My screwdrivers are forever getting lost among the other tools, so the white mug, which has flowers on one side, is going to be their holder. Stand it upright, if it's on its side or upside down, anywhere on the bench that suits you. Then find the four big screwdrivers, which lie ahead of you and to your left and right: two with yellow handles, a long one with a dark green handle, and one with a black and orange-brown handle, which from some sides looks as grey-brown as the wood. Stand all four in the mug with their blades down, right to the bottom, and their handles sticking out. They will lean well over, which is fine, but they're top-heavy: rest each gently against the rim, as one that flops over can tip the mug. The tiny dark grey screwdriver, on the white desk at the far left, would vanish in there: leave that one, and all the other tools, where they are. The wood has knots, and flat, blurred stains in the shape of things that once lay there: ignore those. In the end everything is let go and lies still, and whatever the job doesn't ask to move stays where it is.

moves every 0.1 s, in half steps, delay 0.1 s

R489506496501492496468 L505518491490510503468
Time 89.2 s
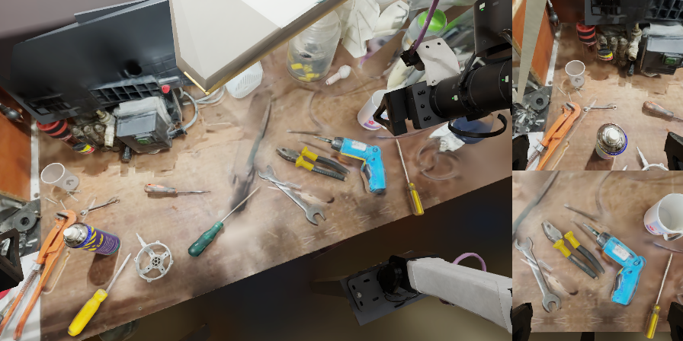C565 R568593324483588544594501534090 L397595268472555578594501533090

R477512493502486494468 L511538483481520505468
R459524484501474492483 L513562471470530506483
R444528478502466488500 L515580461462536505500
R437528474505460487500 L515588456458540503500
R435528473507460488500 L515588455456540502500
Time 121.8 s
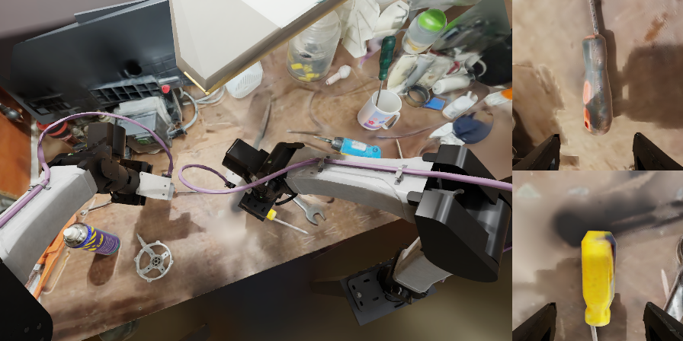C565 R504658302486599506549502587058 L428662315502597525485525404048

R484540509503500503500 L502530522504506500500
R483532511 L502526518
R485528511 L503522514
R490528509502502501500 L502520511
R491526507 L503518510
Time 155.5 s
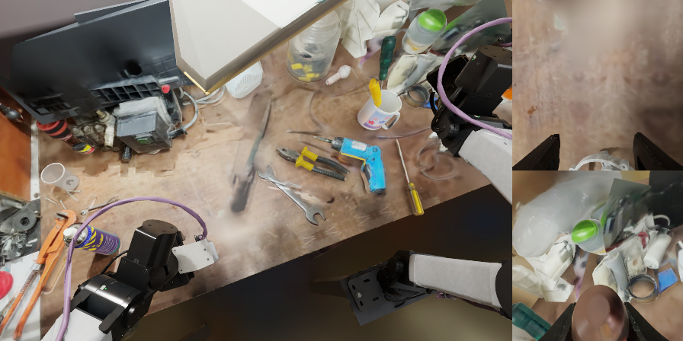C565 R610607361544526586572547449028 L459656275512590543531537412048

R478516496521506489490
R474522511516502491490
R476534518511502494490
R478538524508500497490
R478538524508500497490
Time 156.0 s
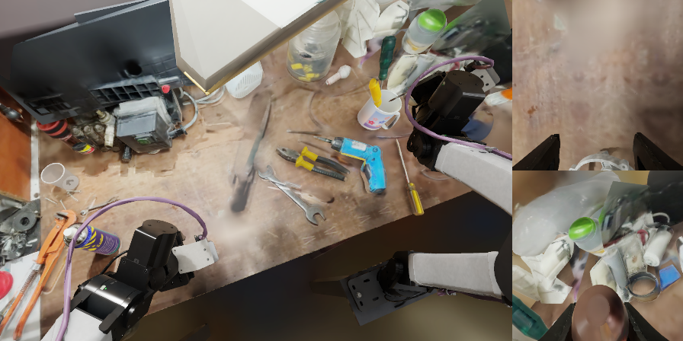C565 R607617362547521586572548449028 L459656275512590543531537412048

R477540521508500497490
R477540521507500498490
R478538519507500498490
R478532517508500501490
R482526512510498502490
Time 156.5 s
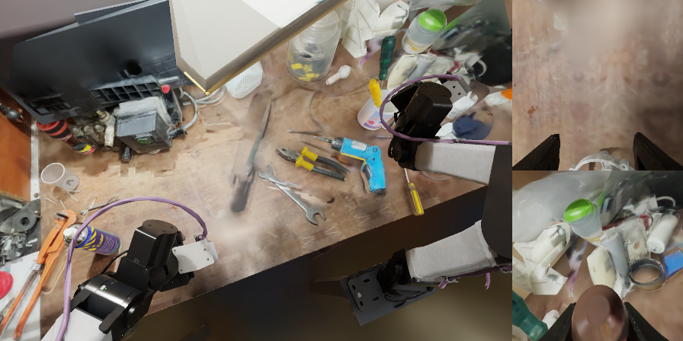C565 R603628367547520586573547450028 L459656275512590543531537412048

R487524506513498505490
R491520501513498505490
R492518499512498507490
R492514499510498506490
R493512502510498506490
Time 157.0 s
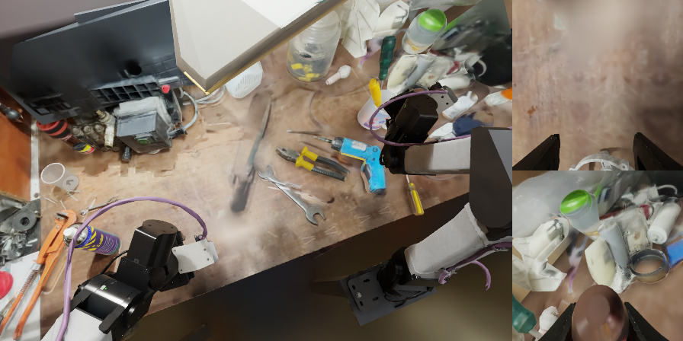C565 R603635367546518587571551452028 L459656275512590543531537412048

R493512502509498505490
R494512500507498505490
R494512500507498505490
R494512500507496503490
R494516500505496504490
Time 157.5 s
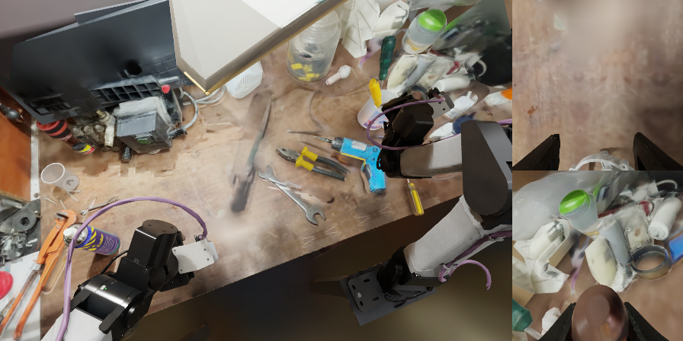C565 R603637367546516587569555454028 L459656275512590543531537412048

R494518500
R492512499
R492508499
R492506499
R494508500
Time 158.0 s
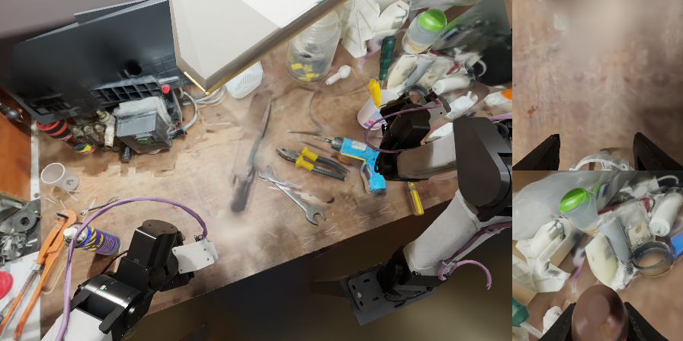C565 R602639367546514588569557455028 L459656275512590543531537412048

R494508500
R494508500
R496504500
R498504499
hold
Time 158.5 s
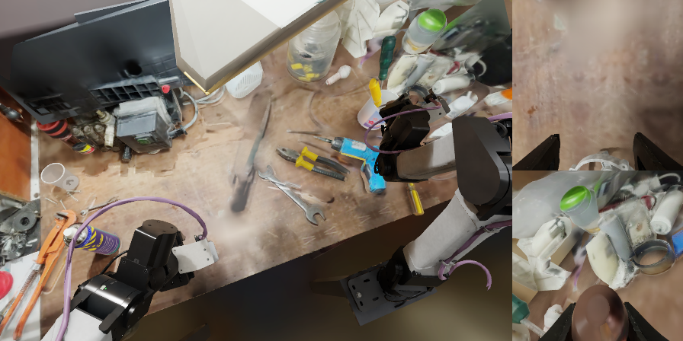C565 R602639367545515588569557456028 L459656275512590543531537412048

hold
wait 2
R500502500498502499522
R500502500498502499522
R501502498498502499519
R501500498
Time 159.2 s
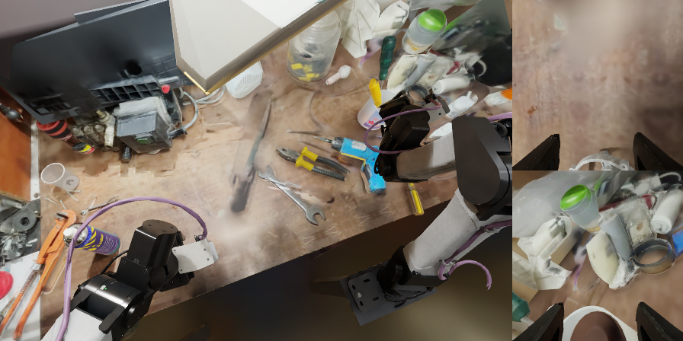C565 R602640367544515588569557456048 L459656275512590543531537412048

R498500493
R496498488
R490498477498502499510
R484492470500502500510
R474486462498498499506
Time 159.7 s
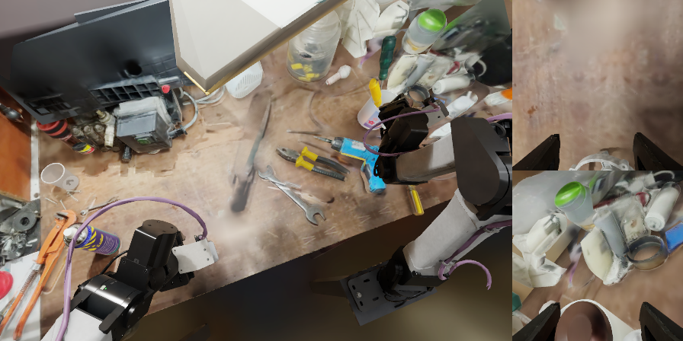C565 R601642363545518587569555453057 L459656275512590543531537412048

R472480457498498499500
R467488447489488496500
R462504438475480492500
R467520429465470491500
R468530428458462488500
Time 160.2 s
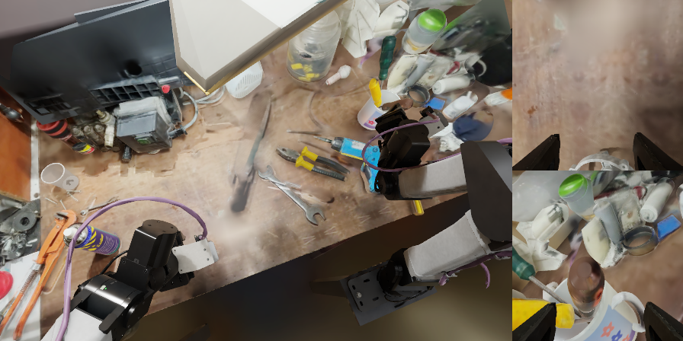C565 R596639352540522589573551455058 L459656275512590543531537412048

R482542424454456486500
R495552423450456485500
R504560424447452486500
R500564423446448485500
R499568420445448487500
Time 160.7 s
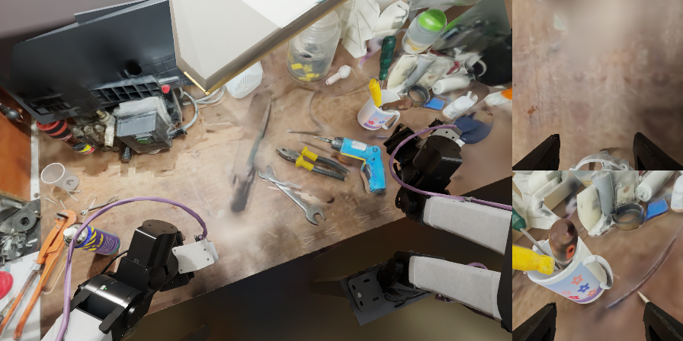C565 R601642338525539589585535461058 L459656275512590543531537412048

R493570418447446488500
R490568415446446490500
R490560415450448491500
R489544418454448491500
R491530424459448490500
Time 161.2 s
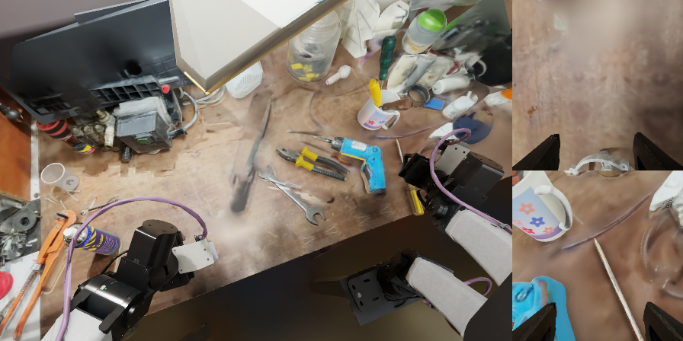C565 R607651322512564576594518471058 L459656275512590543531537412048

R490522425463452490500
R490518425464454493500
R485514432470460495500
R484508440474464496500
R481504450477468498500
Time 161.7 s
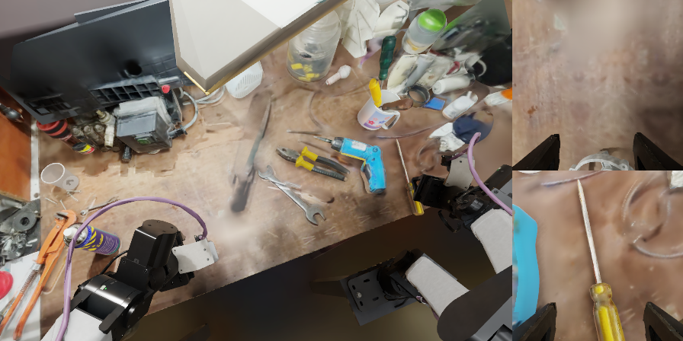C565 R612654309504578562599506486058 L459656275512590543531537412048

R482502457481472499500
R484500464485476501500
R484498468487480501500
R482498474490484505500
R485496477490486505500
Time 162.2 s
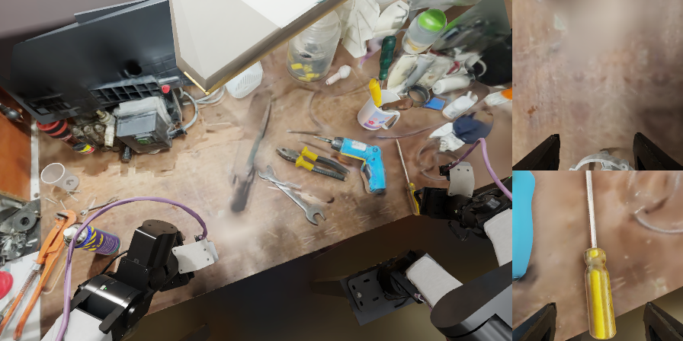C565 R612655303501584554600501496058 L459656275512590543531537412048

R486496480492488503500
R488494480492488503500
R486494480492490503500
R488494480492490503500
R489494483492492503500
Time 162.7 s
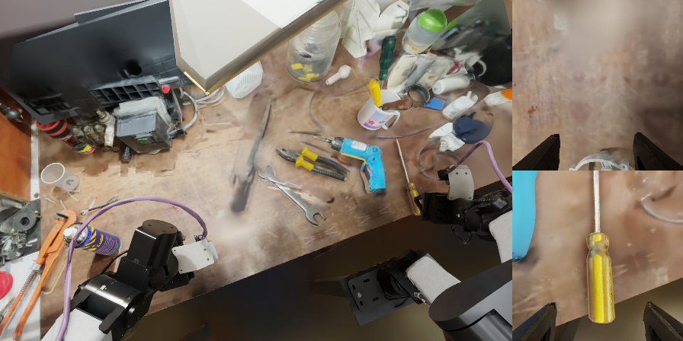C565 R612655300499586551600501501058 L459656275512590543531537412048

R491494484492494503500
R492492488494494504500
R491492490496496505500
R490492494498496506500
R490492494498498506500
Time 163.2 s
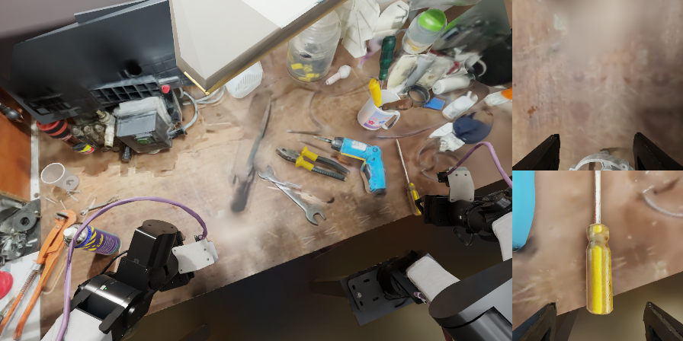C565 R613655298499588548600500503058 L459656275512590543531537412048

R489492496498498506500
R489492496500498506500
R491492496
R491494496
R492496499
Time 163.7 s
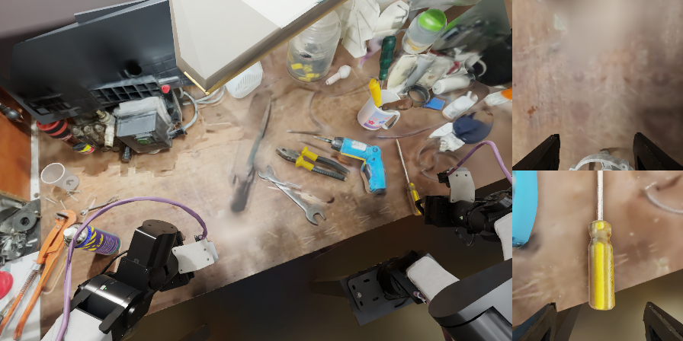C565 R612655297497588547600501503058 L459656275512590543531537412048

R495496502
R497496503
R499496504
hold
hold
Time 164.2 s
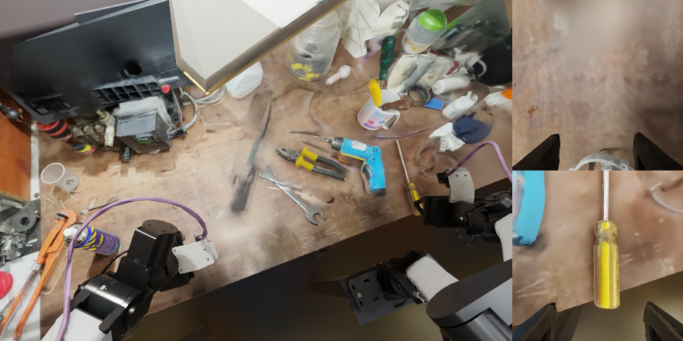C565 R611654298496588548600503504058 L459656275512590543531537412048

hold
hold
R512508513502502494500
R522514526505502491500
R524530533505504493500
R519546535502504494500
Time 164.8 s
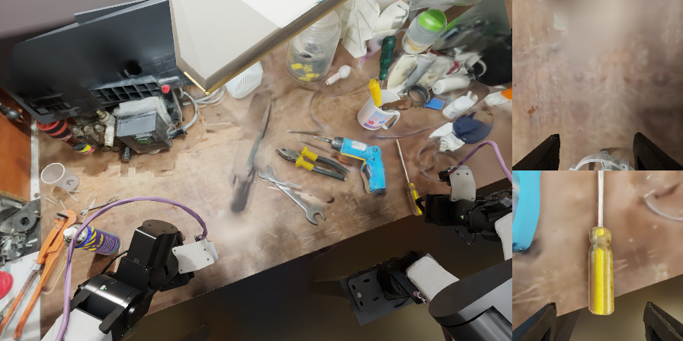C565 R613655300498587550600500504058 L459656275512590543531537412048

R509552527501504498500
R505552519
R505544515497504497500
R501540513
R501536509
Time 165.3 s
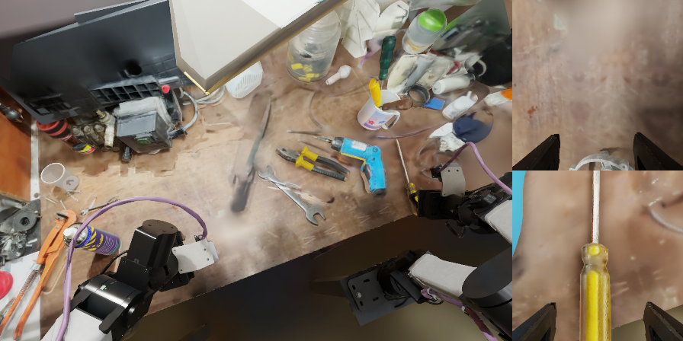C565 R614662305497586551600501505058 L459656275512590543531537412048

R499534504496504499500
R500532500496504500500
R497530501
R496530500
R496530500
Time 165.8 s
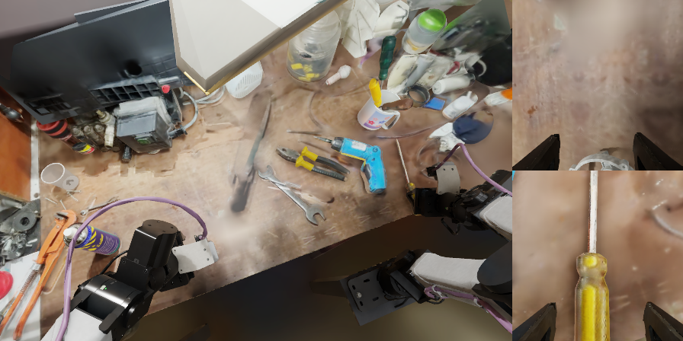C565 R614665308497586551600501505058 L459656275512590543531537412048

R493532495494502500500
R492532493493502502500
R490528492494502500500
R493524491494504500500
R493520491494504500500
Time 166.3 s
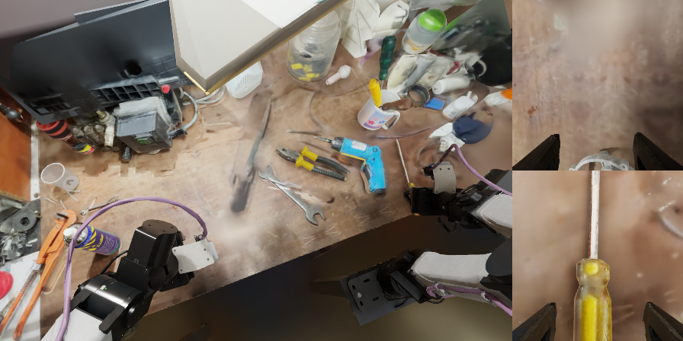C565 R614668308496586551600502505058 L459656275512590543531537412048

R494518489494504500500
R494518489494502500500
R494518489494502500500
R494516489494502500500
R497512492
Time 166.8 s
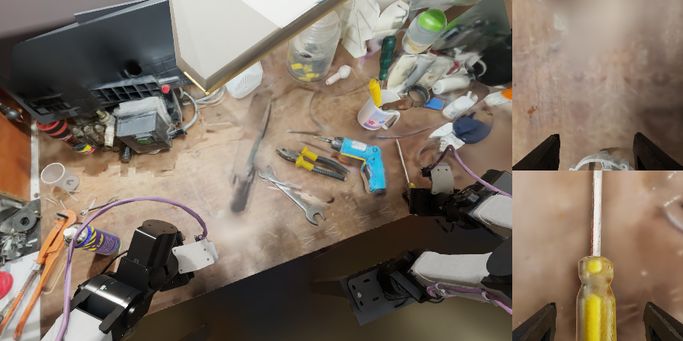C565 R613669307496587549600502504058 L459656275512590543531537412048

R500504496
R502502501
hold
hold
hold
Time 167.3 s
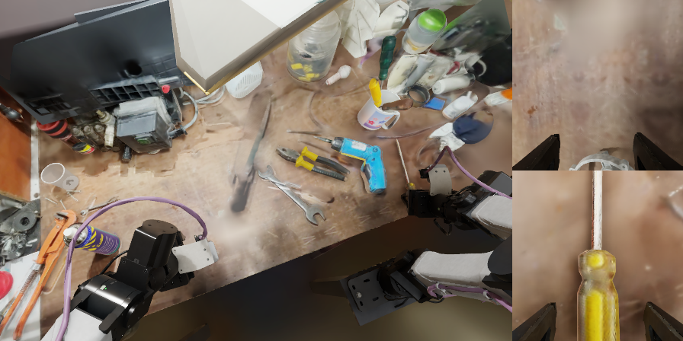C565 R613670307497588548600501503058 L459656275512590543531537412048

hold
R500498500500500500460
R500498500500500500460
R500500500500500500461
R500500500500500500474
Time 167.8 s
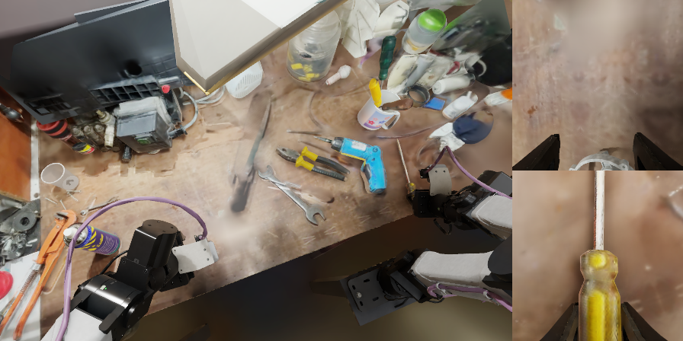C565 R613670307497588548600501503026 L459656275512590543531537412048

R494502498499500502475
R491504495498498506475
R484492485495500509490
R477478476492502514490
R466448476492510525490
R467420485498518533490
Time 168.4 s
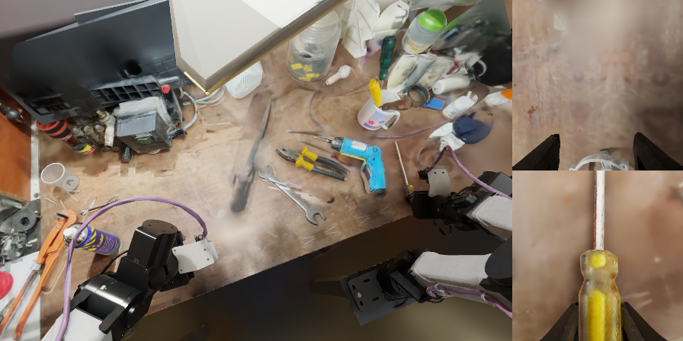C565 R610668304494589545600506503026 L459656275512590543531537412048

R467396502503526542490
R460388508502532550490
R454388508500534556490
R450388508499534558490
R447388510497534559490
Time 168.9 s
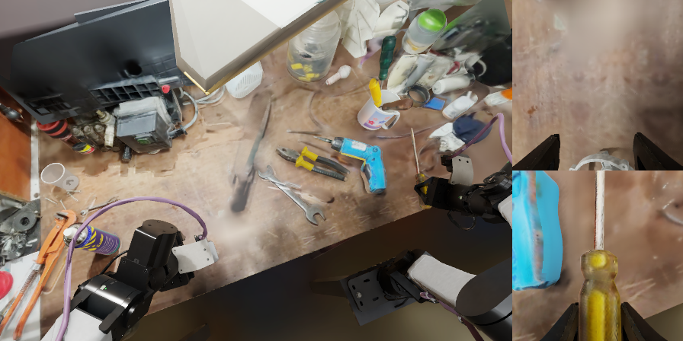C565 R607649307484586549595527485026 L459656275512590543531537412048

R446386511497534559490
R444384513495532558490
R444384513495532558490
R443384514493530557490
R443386514490530558490
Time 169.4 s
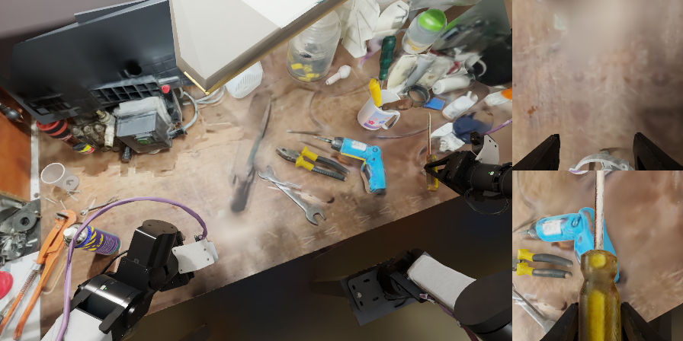C565 R600628311470580552579552466026 L459656275512590543531537412048

R444388517488530558490
R444392517486530559490
R443394519483528560490
R443394521483528560490
R443394525481528559490
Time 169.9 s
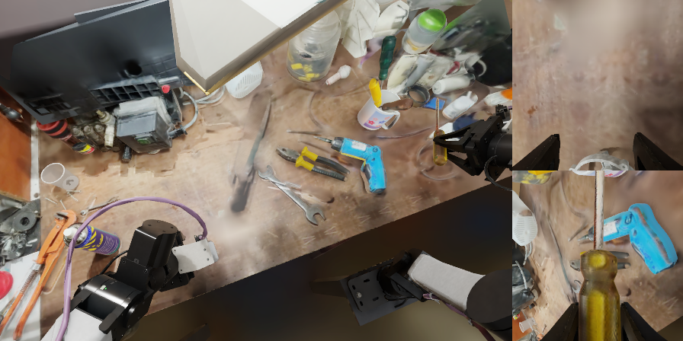C565 R592608317456573552554568450026 L459656275512590543531537412048

R442396527479528559490
R443398531478526556490
R443400536478526556490
R444412545480524552490
R448422551482522551490
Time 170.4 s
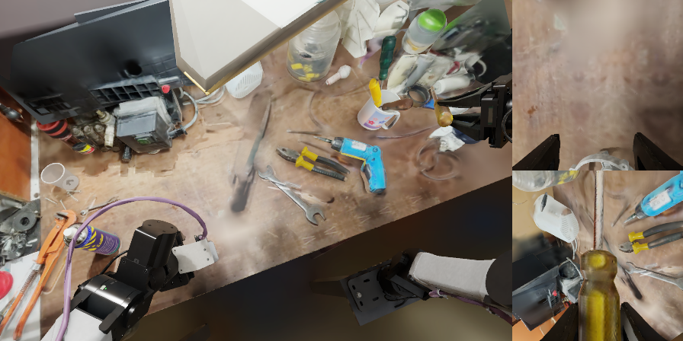C565 R583591325445565552525572436026 L459656275512590543531537412048

R457452556485518545490
R466474560486514542490
R481500550489510534490
R492512542492508531490
R502518529496506526490
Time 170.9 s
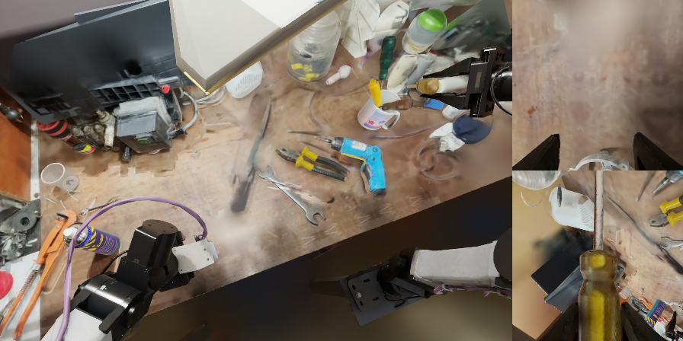C565 R577589335436559549503566425026 L459656275512590543531537412048

R504522519495504524490
R508518514497504520490
R511514511497504518490
R510510506501504515490
R510506506501504515490
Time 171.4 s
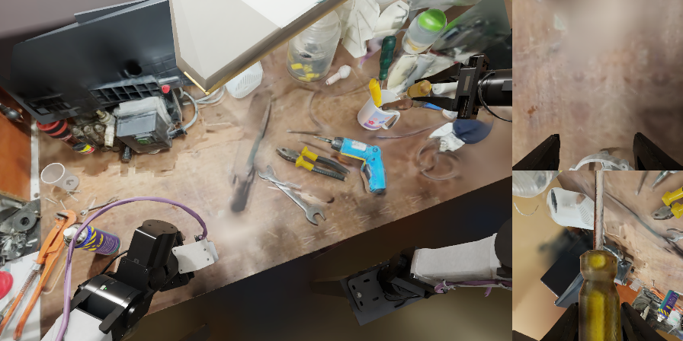C565 R578596337431555547494560421026 L459656275512590543531537412048

R507504505501502513490
R509502505501502513490
R507504505499502513490
R507504503499502513490
R507504503499502513490
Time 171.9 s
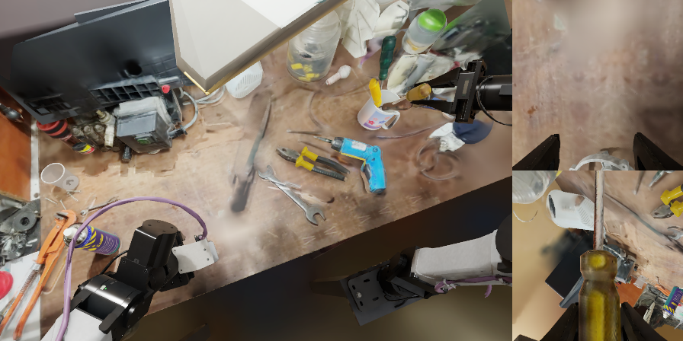C565 R580598337430554547490558419026 L459656275512590543531537412048

R507504503499502513490
R506500502502502511490
R502496501503500510490
R502490501503500508490
R502488501506500507490
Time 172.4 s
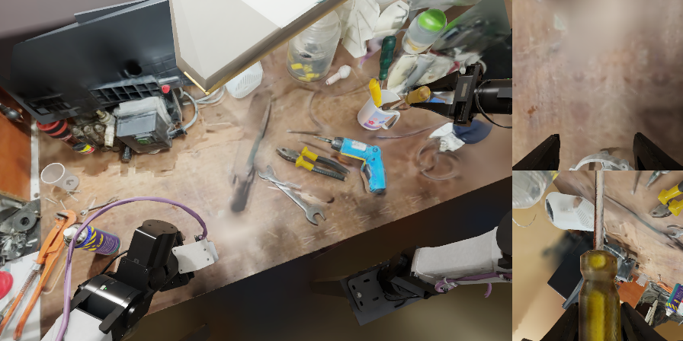C565 R580600338429553546488556418026 L459656275512590543531537412048

R502488501506500507490
R502488501506500507490
R500490500504500506490
R498494499
R498496499
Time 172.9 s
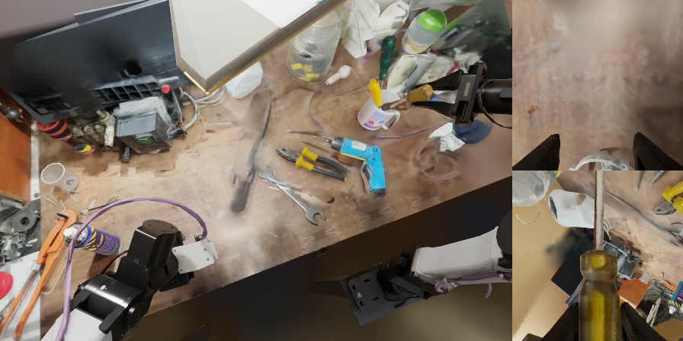C565 R581599338428550548486557419026 L459656275512590543531537412048

hold
hold
hold
hold
R500500504494500500490
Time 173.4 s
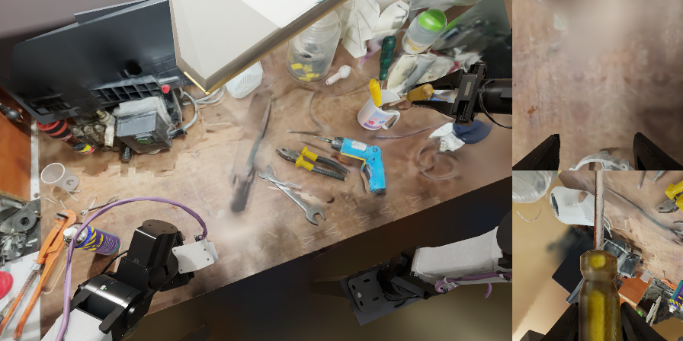C565 R581599338427550548486557419026 L459656275512590543531537412048

R502500511489502500490
R505496526485502501490
R508490535483502500490
R506488541481502499490
R502490539477502498490
R502492539480502497490
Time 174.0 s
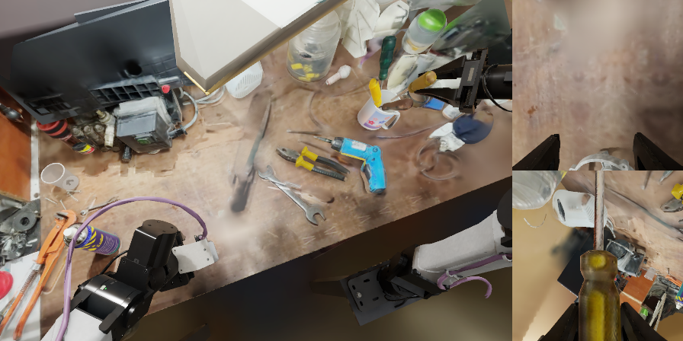C565 R583597346427551545484552416026 L459656275512590543531537412048

R505494538480502497490
R505506532485502494490
R506516528490500494490
R504526519491500495490
R504530519494500493490
